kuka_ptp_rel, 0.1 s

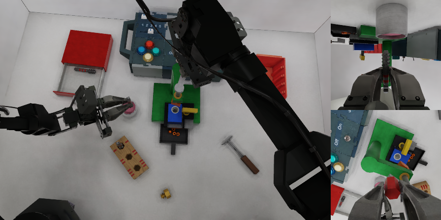R joints 34 29 -30 -1 91 99, 414 -16 264, 0 0 -100, -90 -43 0, 20. L joints 4 31 46 70 -67 -13, 369 139 101, 46 -83 -31, 88 48 0, 10. Camera 154 16 774, 29 1 -96, 9 -100 1

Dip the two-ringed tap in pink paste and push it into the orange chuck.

R: PTP_REL {A1 -0.23, A2 -1.55, A3 2.52, A4 0.00, A5 -0.98, A6 -0.20}
R: GRIP(0.0)
L: PTP_REL {A1 -3.39, A2 -0.97, A3 0.99, A4 -3.87, A5 0.97, A6 0.15}
L: GRIP(0.0)
